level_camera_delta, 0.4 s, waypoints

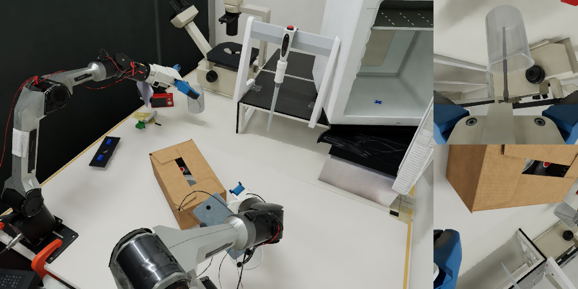R 56 703 541, -13 70 71, -64 -60 47, 0. L -103 681 1042, 68 60 43, -45 -12 89, 5. Camera 820, 0 69 72, 100 1 0

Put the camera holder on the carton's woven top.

R500500500500500500500 L499500500500499500495
